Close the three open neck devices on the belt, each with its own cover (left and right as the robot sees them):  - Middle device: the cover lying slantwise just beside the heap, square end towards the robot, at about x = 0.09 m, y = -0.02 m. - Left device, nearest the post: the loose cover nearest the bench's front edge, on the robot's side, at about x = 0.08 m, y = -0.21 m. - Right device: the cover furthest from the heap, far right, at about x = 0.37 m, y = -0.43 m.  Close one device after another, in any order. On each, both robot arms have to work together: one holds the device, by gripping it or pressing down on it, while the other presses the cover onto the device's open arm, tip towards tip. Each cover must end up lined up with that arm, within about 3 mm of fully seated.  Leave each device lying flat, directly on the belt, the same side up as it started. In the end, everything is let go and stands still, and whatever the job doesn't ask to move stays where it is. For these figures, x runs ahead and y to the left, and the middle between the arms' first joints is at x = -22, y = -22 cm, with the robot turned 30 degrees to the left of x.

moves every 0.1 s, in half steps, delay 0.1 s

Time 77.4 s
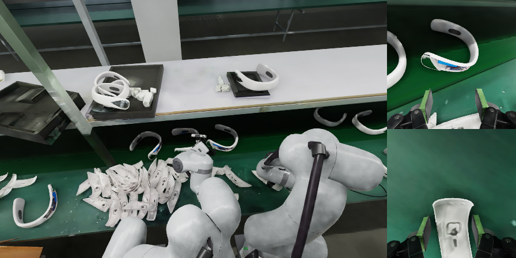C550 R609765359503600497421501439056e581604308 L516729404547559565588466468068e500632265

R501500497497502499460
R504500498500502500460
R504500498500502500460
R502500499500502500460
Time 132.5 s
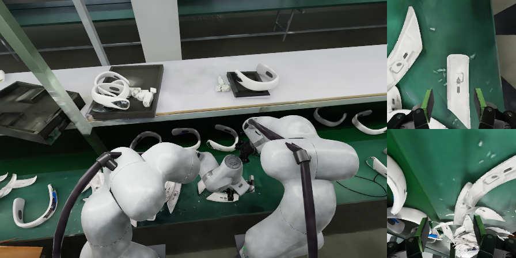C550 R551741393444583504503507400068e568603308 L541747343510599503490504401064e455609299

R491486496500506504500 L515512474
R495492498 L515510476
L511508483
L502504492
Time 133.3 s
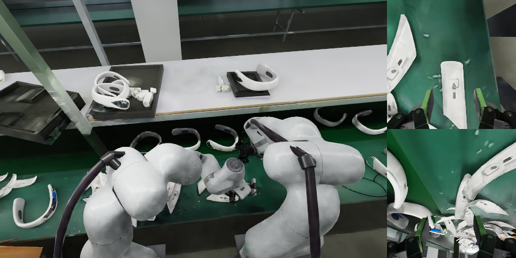C550 R550738392442581506500507400068e569602306 L544748339511599502488504401064e456609300

R502506504 L496498497
R502506504
R502506504
R502506504
R502506504
R502506504 L498496501
R502504504 L498496501
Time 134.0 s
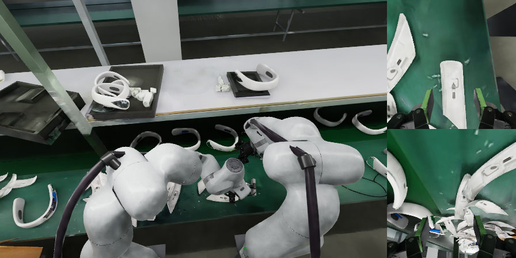C550 R550739392442581506500507400068e569602306 L544749339511599502488503401064e456609300

R502502504 L498496501
R501500506 L498496501
R501500506
R501500506
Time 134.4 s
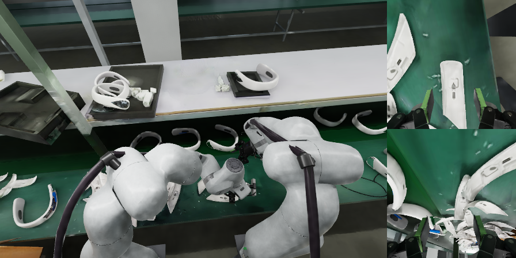C550 R550739392442581506500507400068e569602306 L543749339511599502488503401064e456609300

R502500504
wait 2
L498504501
L498510501
L498530501
L499548503
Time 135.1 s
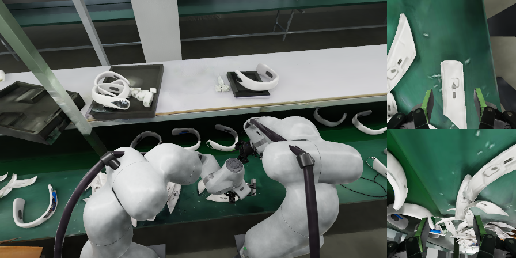C550 R550739393442581506500507400068e569602306 L543749339511599502488504401064e456609300

L502572504
L508592502
L513594500495498498500
L515590499493498499500
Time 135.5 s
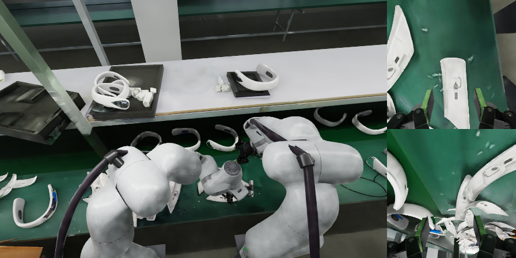C550 R550739393442581506500507400068e569602306 L541754340511599504487506401064e457611302

L519570501493498499500
L520552508
L520536508
L518528508
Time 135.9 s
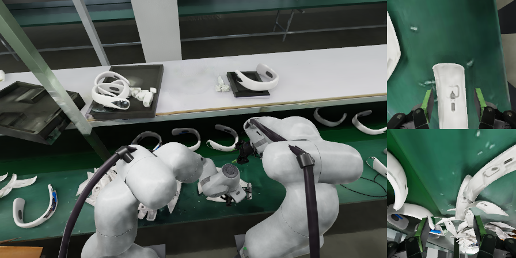C550 R550739393442581506500507400068e569602306 L541762340511599502487503401064e460615307

L516524505
L515524503
L515524503
L514524504
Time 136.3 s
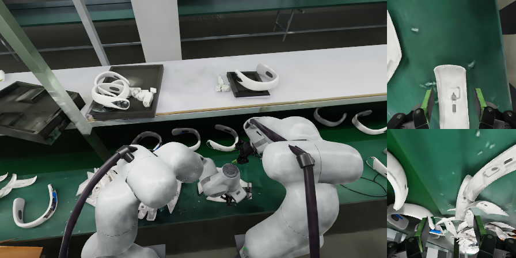C550 R550739393442581506500507400068e569602306 L542762340511599502487503401064e460616308

L514522504
L511518503
L507512501
L503504501
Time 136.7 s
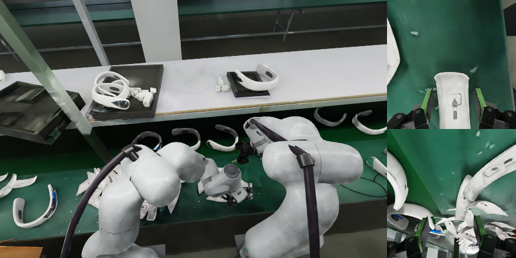C550 R550739393442581506500507400068e569602306 L543765340511599501488503401064e462618309

hold
L498494501
L496492500
L496494500
L495494498
L495494498
L495494498
L495494498
L495494498
L495494498
L495494498
L495496498
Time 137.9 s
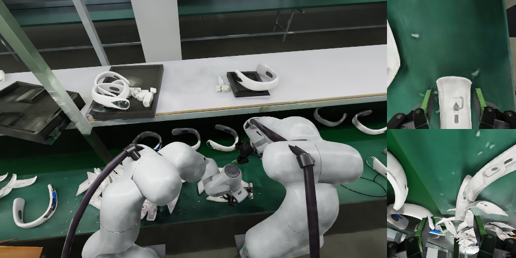C550 R550739393442581506500507400068e569602306 L544765341511599501488502401064e462619310

L494498497
L496498497
hold
hold
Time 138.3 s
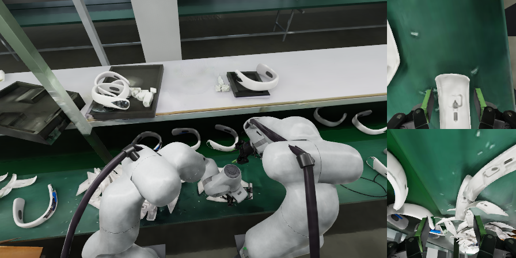C550 R550739393442581506500507400068e569602306 L543765340511599501488503401064e462618309

hold
hold
L500502500500500500460
L500502500500500500460
L500502500500500500460
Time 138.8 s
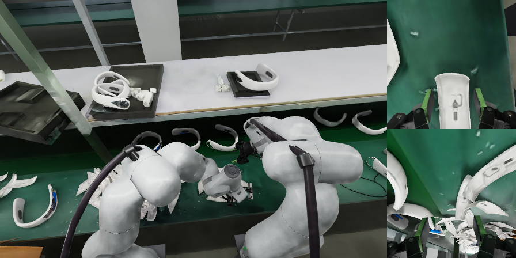C550 R550739393442581506500507400068e569602306 L543765340511599502488503401049e462618309

L500502500500500500460
L500502500500500500460
L500502500500500500460
L500502500500500500460
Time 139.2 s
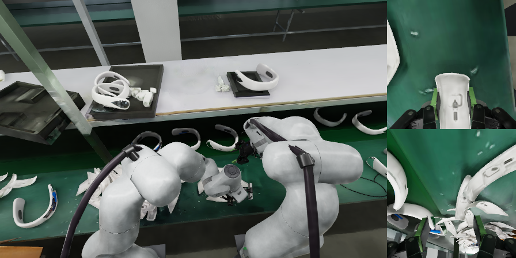C550 R550739393442581506500507400068e569602306 L543765340511599501488503401044e462618309

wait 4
L500490500
L501478502
L501444502
L500410500
R493492490489506506500 L482372500503488505490
R488484482478510514500 L462346502506478508490
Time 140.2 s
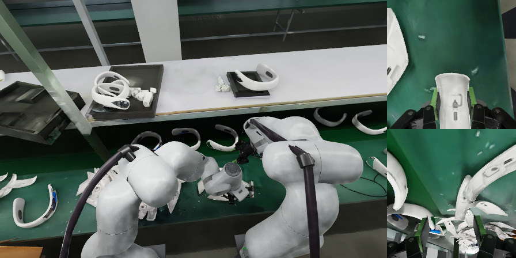C550 R550739392442581506500507400068e569602306 L545759341512599502489504401044e459615306

R479470468462518522500 L442334506509468509490
R474460460452524528500 L429332506510460506490
R472450456444528532500 L421340508509452495490
R471444454439528535500 L420350511506450486490
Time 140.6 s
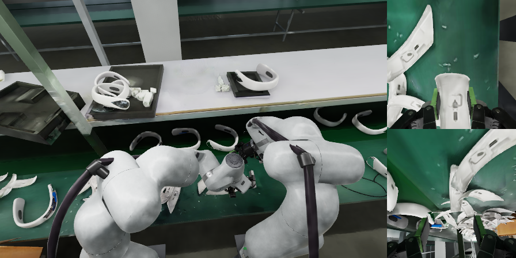C550 R546736388434575500491492401068e570602306 L540737344510599508506507400044e452604290

R472442452435528535500 L423368516502452474490
R473442453435528535500 L427380521499456464490
R474446455436528534500 L439398526493462454490
R472450460438528533500 L452412528490466447490
